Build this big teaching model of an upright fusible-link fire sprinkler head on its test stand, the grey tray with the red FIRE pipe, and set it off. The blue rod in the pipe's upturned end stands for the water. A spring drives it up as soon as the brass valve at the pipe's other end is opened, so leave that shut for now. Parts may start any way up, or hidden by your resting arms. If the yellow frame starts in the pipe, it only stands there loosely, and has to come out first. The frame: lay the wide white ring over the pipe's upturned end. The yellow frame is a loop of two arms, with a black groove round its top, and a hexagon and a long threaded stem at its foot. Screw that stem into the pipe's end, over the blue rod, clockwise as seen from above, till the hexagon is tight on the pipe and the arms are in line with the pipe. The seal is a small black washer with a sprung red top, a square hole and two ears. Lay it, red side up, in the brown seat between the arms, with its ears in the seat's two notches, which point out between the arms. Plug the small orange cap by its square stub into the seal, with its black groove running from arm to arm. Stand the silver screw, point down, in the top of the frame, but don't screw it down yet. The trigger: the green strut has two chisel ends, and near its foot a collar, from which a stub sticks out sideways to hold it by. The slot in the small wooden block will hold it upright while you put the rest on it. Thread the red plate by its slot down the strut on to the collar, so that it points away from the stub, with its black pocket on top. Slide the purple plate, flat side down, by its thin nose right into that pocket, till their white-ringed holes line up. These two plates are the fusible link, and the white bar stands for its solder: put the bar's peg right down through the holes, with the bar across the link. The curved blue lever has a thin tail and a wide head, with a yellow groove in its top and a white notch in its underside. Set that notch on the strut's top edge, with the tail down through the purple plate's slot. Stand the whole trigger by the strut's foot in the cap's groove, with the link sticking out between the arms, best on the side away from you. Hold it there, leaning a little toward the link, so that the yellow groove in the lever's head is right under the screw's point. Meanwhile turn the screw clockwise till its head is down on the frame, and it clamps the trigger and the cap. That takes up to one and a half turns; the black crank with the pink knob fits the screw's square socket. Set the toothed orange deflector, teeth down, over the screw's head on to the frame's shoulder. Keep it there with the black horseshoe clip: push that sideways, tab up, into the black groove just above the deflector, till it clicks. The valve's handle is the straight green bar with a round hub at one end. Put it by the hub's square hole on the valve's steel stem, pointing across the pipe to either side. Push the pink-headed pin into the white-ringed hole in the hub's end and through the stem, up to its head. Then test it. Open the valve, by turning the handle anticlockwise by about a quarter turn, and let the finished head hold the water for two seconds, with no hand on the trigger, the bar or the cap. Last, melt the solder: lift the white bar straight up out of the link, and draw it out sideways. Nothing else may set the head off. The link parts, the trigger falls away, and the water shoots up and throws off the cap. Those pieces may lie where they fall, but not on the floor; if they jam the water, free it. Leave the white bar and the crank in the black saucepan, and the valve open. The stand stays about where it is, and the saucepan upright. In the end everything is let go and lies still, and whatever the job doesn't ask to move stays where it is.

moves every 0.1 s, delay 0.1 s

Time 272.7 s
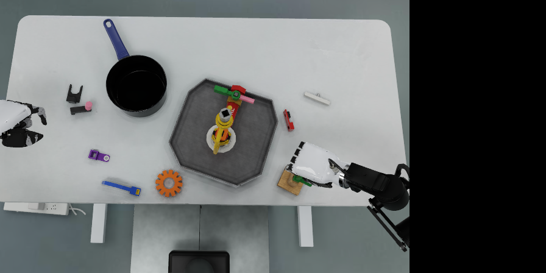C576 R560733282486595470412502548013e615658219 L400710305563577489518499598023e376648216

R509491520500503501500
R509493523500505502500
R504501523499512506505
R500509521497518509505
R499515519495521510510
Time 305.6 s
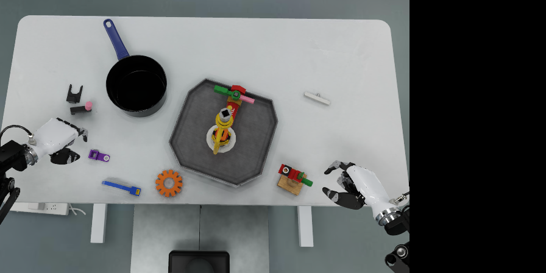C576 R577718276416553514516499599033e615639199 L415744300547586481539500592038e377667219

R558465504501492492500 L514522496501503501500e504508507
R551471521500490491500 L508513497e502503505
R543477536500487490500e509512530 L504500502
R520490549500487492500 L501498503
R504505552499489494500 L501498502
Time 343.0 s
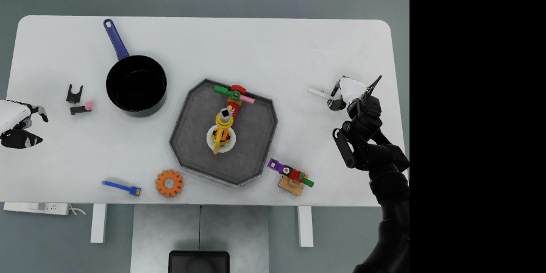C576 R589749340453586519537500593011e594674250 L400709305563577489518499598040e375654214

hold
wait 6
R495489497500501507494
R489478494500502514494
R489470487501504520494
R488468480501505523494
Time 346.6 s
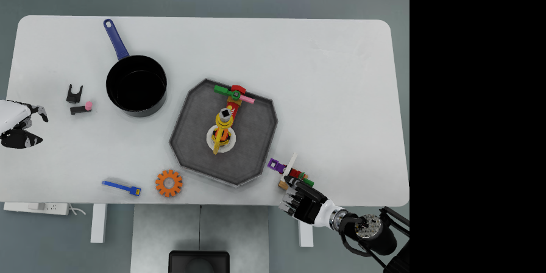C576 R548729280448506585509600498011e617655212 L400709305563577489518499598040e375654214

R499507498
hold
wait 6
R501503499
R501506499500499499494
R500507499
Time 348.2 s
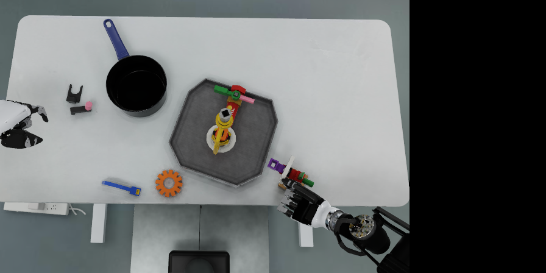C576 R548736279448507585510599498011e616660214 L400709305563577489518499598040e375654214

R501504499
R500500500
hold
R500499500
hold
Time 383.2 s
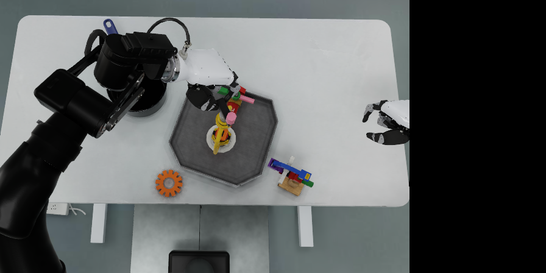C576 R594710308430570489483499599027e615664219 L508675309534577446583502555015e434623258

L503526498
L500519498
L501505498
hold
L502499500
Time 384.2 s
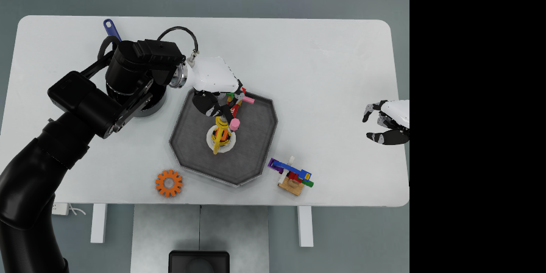C576 R594710308430570489483499599027e615664219 L508682309534576445583503555015e434627260

L502498499
L502499498
L502499499
L502498500
L503498499
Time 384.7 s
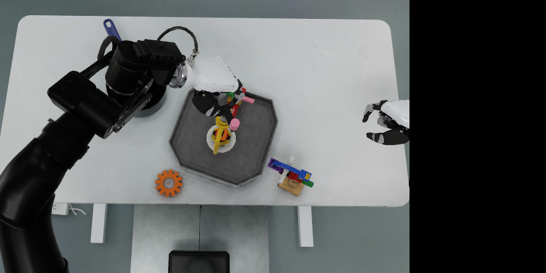C576 R594710308430570489483499599027e615664219 L508682309534576445583503555015e434627260

L503499499
L502499499
L502499499
L502499499
L502499499
L502499499
L502499499
L502499499
L502500499
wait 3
L501501499
L500503499
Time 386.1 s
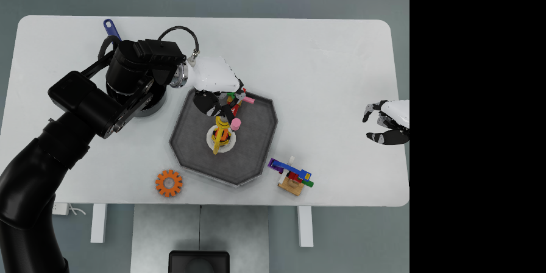C576 R594710308430570489483499599028e615664219 L509682309534576445584503555015e434628260

L500504499500501499490
L500503500
L499503500
L499504500e494508504
L499504501e493509504
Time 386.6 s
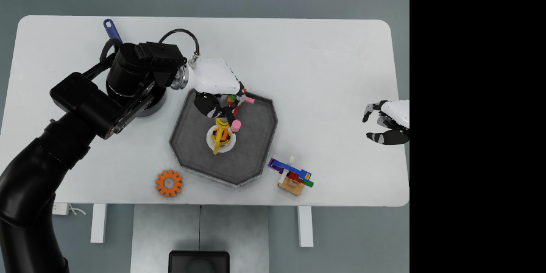C576 R594710308430570489483499599028e615664219 L510683308534577445585501553015e433629261

L497506501
L497505501
L500500500500500500490
hold
hold
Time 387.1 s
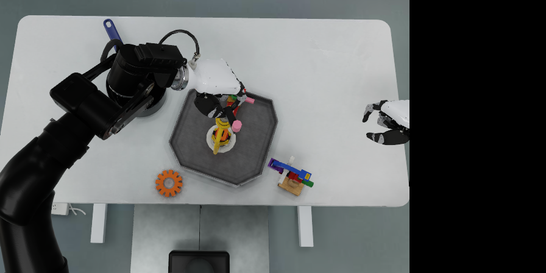C576 R594710308430570489483499599028e615664219 L510684308535576445584501554015e432630262

hold
L499499500
L499497500
L498497501
L497498501500500501490
L498499501
hold
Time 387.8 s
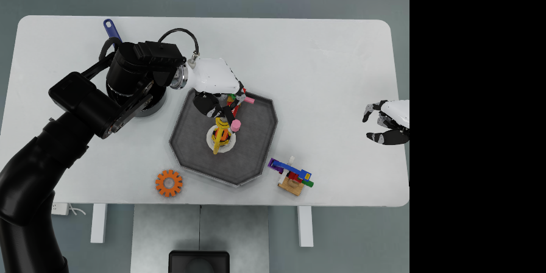C576 R594710308430570489483499599028e615664219 L509683309534576445584502554015e432630262

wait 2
L499502500
L499504500
L499505500
L498506501
L498506501
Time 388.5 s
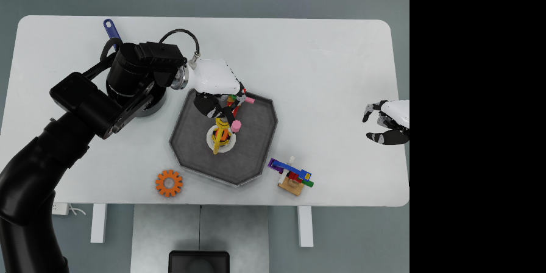C576 R594710308430570489483499599028e615664219 L509684308534576445585501553015e432630262

L500500500
L500500500
hold
hold
L500500500500500502490
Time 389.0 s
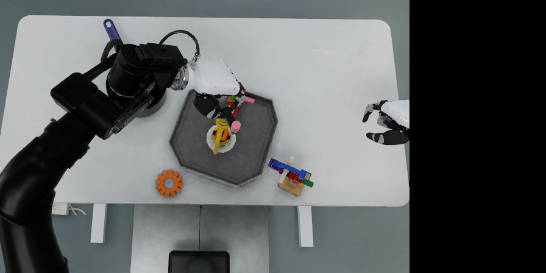C576 R594710308430570489483499599028e615664219 L509684308533576445584502554015e432630262

L501502500500500504490
L501503500504501504490
L501504499507501503490
L499503498505500498490
L498500498503500493490e479506501
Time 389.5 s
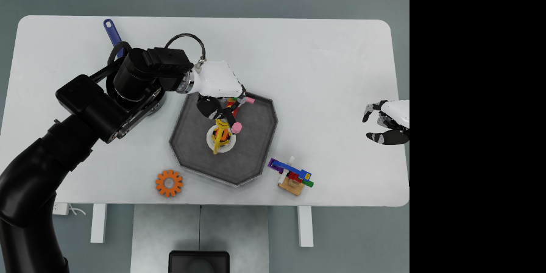C576 R594710308430570489483499599028e615664219 L510686308529581449584503554015e432629261

L498499499500500492490e480511503
L498502500497500492490
L498504500494500494490
L499504500492500496490
L500504501492500499490
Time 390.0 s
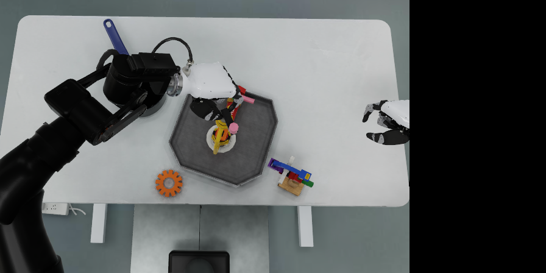C576 R594710308430570489483499599028e615664219 L508687308539575446584495554015e427634262

L501505501492500502490
L502505500494500505490
L502505500496501508490
L502504499500501509490
L503503498503501509490e510499500
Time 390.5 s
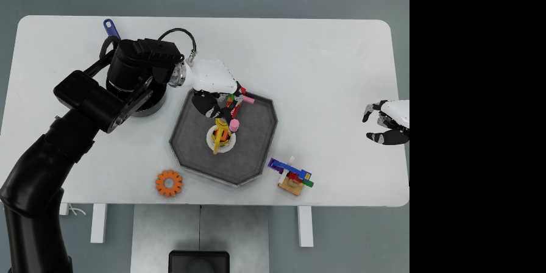C576 R594710308430570489483499599028e615664219 L509687309533572440584506554015e433635264

L501503497505501507490e500498499
L501503497506500504490
L499502497506501499490
L498501498505501495490
L498500498499500495490
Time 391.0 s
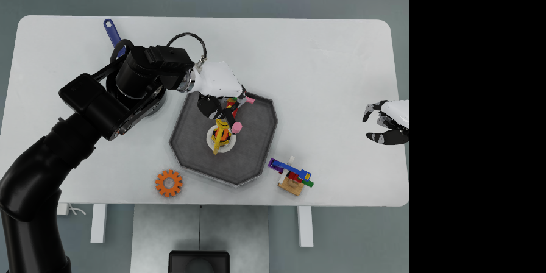C576 R594710308430570489483499599028e615664219 L510687309530580448584503553015e432634263

L498500499495500496490
L499500500497500497490
L500502500
L500502499
hold
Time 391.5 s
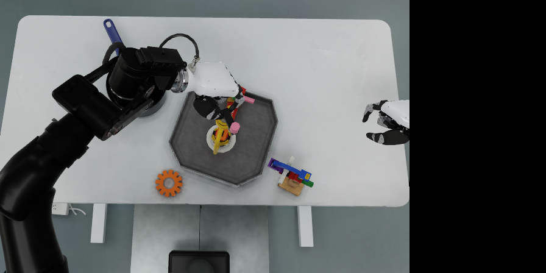C576 R594710308430570489483499599028e615664219 L509688309533577445585501553015e430635263

L500500500
hold
hold
hold
hold
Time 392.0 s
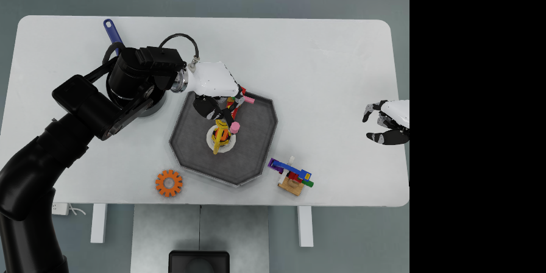C576 R594710308430570489483499599028e615664219 L509688309534576445584501553015e430635263

hold
hold
hold
L500500500500500500516
L500500500500500500516
L500500500500500500511
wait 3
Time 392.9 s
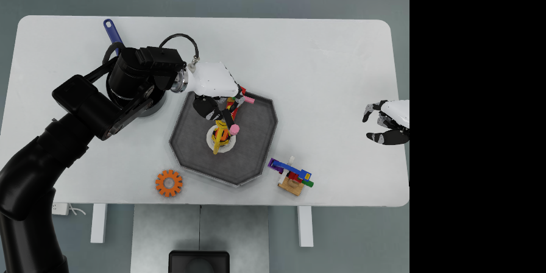C576 R594710308430570489483499599028e615663218 L509688309534576445584502553020e429635263

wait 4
R505498492501504506500 L500490500
R509497485502508513500 L500480499
R510503476501512517500 L494476500501498500500
R505507472501514519500 L486478501501497500500
R500515468500514519500 L465488502501493500500
R494520467499514520500 L450497502501489499500
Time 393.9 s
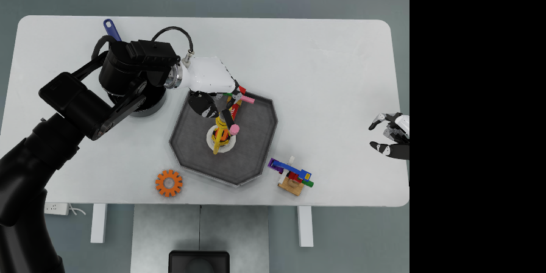C576 R595708300410542509505490599028e617658206 L504680307535577446582502557020e423631259

R485525467499514520500 L438502503501486499500
R478527468499513521500 L434505503500485500500
R469531469499513521500 L432509503500485500500
R463532471501514522500 L432511503500485500500
R458531474501512522500 L433513502500485500500
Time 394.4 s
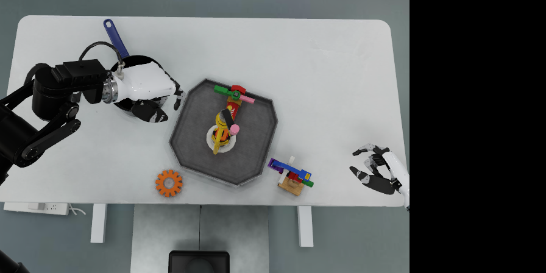C576 R585718287405510530530495595028e617657197 L476682307546577456569501572020e401630248

R458529478501512520500 L434514502500485500500
R464523485502509515500 L434517501500486499500
R470519489502507512500e481543475 L434519501500486499500
R483520495501504507500e481538482 L435521500499485500500
R493525497500503504500 L437522500499485500500
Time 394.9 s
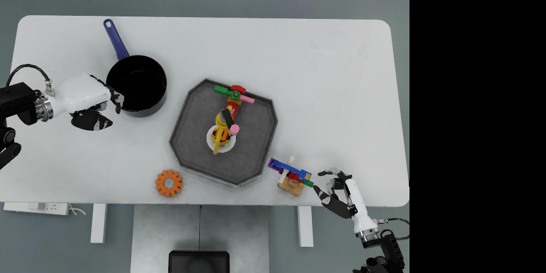C576 R568730278412485544544503590028e612677186 L445690306555577468550500586020e385633232

R499515500 L438524499500486500500
R499504501 L438526499500487500500
L441527499499487500500
Re493506492 L444527498499487500500
Re492507490 L454524497499490500500
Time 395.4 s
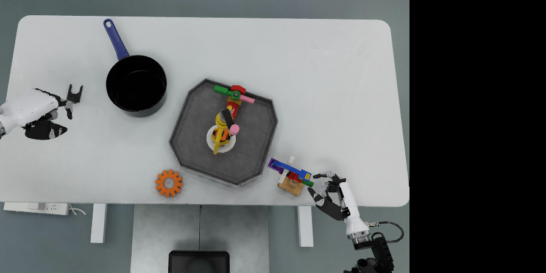C576 R567735278412484545545503589028e608684184 L413702306562577483528498596021e379637221

L461522497499492500500
L471518498499494500500
L476516498499494500500
L487509498499497500500
Re496503495 L494505497
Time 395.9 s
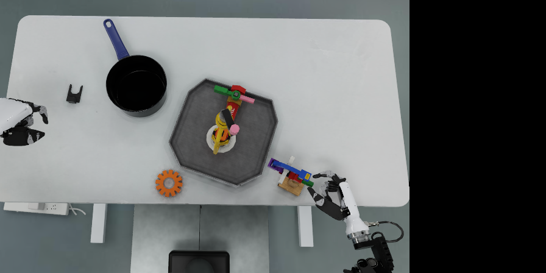C576 R567735278413483546546504589028e606686182 L401709305563577489519498598021e378639219

Re496503495 L498503498
L498503498
L499503498
L499503498
L499502498
L499502498
L498503498
L498502499
L498502498
L499502498
L499503498
L499503498
L499502498
L498502498
L498502499
L498502499
L499502498
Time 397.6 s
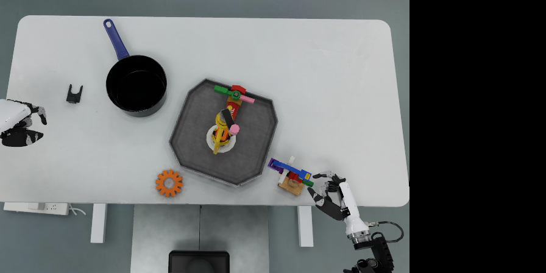C576 R567736278413483546546504589028e605687181 L400709305563577489518498598021e378639219

L499503498
L499502498
L498502498
L498502499
L498502499
L499502498
L499503498
L499503498
L499502498
L499502498
L498502499
L498502499
L498502498
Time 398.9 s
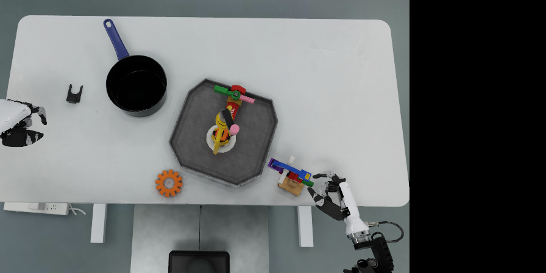C576 R567736278413483546546504589028e605687181 L400709305563577489518498598021e378639219

L499502498
L499502498
R500508500 L499502498
R500517501501500499500 L499502498
R499515501 L498502499
R499509502 L498502499
R499504501e493508498 L498502499
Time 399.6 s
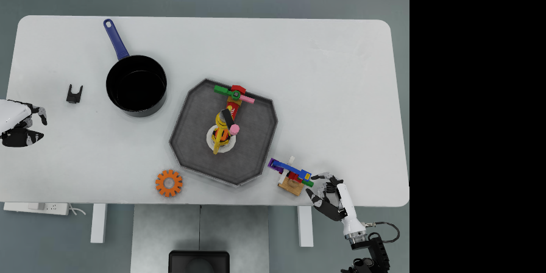C576 R567741277413484546546503589028e603690181 L400709305563577489519499598021e378639219

Re494506497 L498502499
L498502499
L499502499
L499502499
L499502499
L499502499
L499502499
L499502499
hold
R500500500500500500471
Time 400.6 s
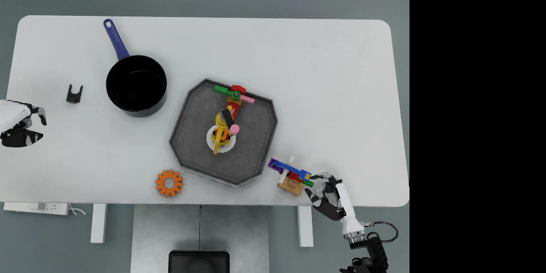C576 R567742278413484546546503589028e602692181 L400710305563577489518499598021e378639219

R500500500500500500471
R500500500500500500491
R500500500500500500491
R500500500500500500491
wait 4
R500496501
R500491501
R500488501
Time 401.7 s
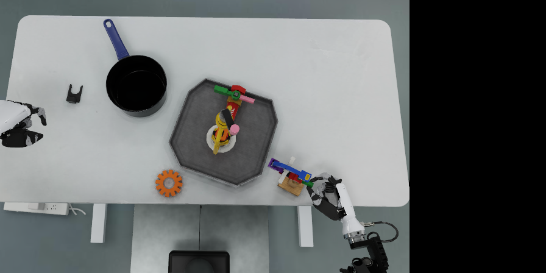C576 R567740278413484546546503589014e602691180 L400710305563577489518499598021e378639219

R501488501
R501488501e498497493
R501488500e497497492
R500493500
R499498500
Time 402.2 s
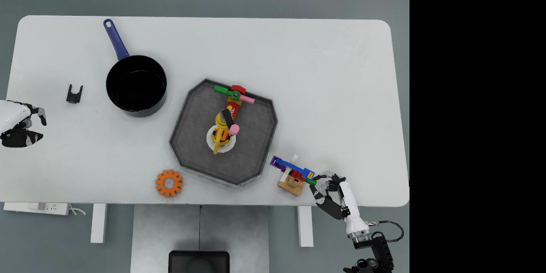C576 R567736278413484546546503589014e603689178 L400710305563577489518499598021e378639219

hold
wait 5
R496494504
R492489509499498500491
R488485513
R486482515500497499491
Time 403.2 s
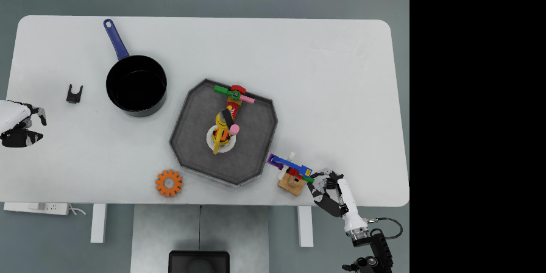C576 R564732281412485545545504589014e604689180 L400710305563577489518499598021e378639219

R482481518499496499491
R481480521499496498491
R479482521500496498491
R478484520500496498491
R478488518500496498491
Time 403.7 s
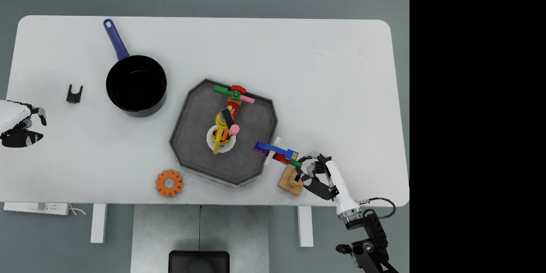C576 R553724290409488539539506592014e606690187 L400710305563577489518499598021e378639219

R480491516501496498491
R483495514500496498491
R484497513500497498491
R486499511501498498491
R487501510501498499491
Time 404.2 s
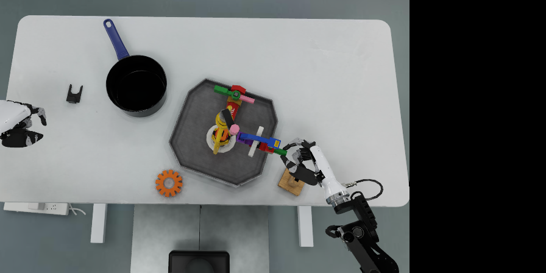C576 R544722296406492533533504594014e605693195 L400710305563577489518499598021e378639219

R490503509500498499491
R491503507500498498491
R495502504
R498501502
hold
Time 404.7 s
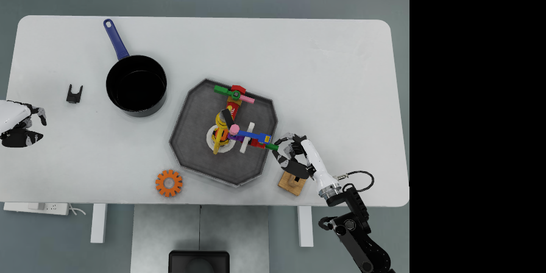C576 R541723298405493531531504595014e604696199 L400710305563577489518499598021e378639219

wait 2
R492501503
R484501507500501501491
R478498509
R477497509
R477497509
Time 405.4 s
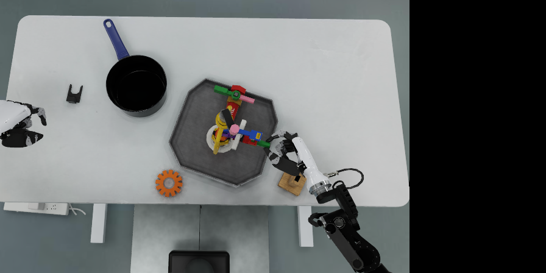C576 R534724301405493532532504595014e601700202 L400710305563577489518499598021e378639219

R478498509
R479498508
R481497508
R483496507
R484496507
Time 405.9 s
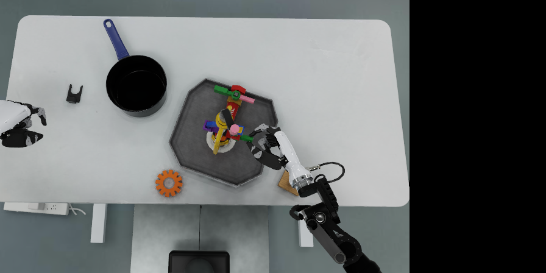C576 R524724304405493532531504595014e596705207 L400710305563577489518499598021e378639219

R491498504
R497498502
hold
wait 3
R498500501
R495500502
